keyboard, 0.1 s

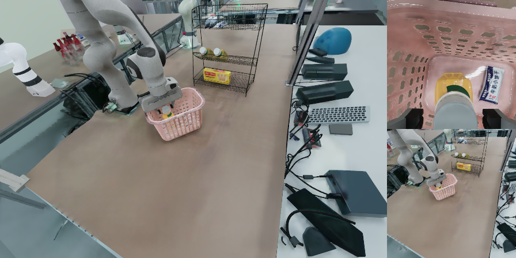R -203 499 590, 0 100 0, 86 0 51, 59. Camera 655, -9 75 66, 99 12 0

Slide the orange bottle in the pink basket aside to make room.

> r1
